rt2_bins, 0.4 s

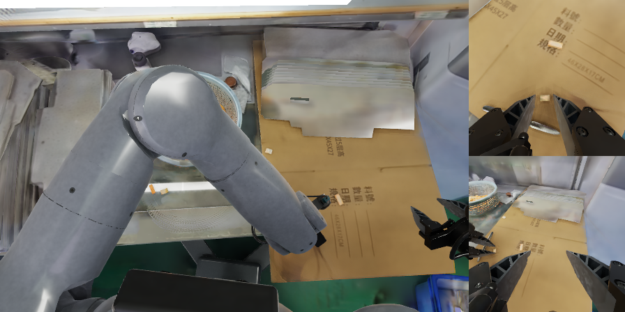R 254 -407 171, 66 26 -71, 38 -93 1, 59. L 230 -179 22, 23 -25 -94, -74 -68 0, 29. Camera 95 -22 824, 33 4 -94, 11 -99 0

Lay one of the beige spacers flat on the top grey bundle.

0 128 128 128 128 128 128 70 128 128 124 128 128 128 231
